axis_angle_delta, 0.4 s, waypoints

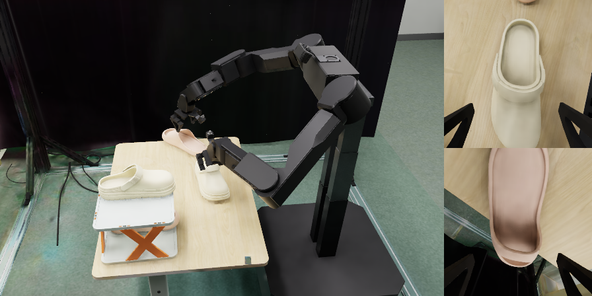R 518 -346 112, 13 -12 -98, 70 71 0, 98. L 415 -7 126, 15 -48 -86, -96 -28 -1, 99. Camera 513 1324 1122, -8 -82 -56, -99 10 0

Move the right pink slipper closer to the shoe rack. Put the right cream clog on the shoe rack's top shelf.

right position: 0.6 -0.7 -6.1; rotation: -0.78 -0.07 0.62 0.2; gripper: 10.0
left position: 0.6 -3.1 -5.6; rotation: 0.48 0.79 -0.40 1.1; gripper: 10.0
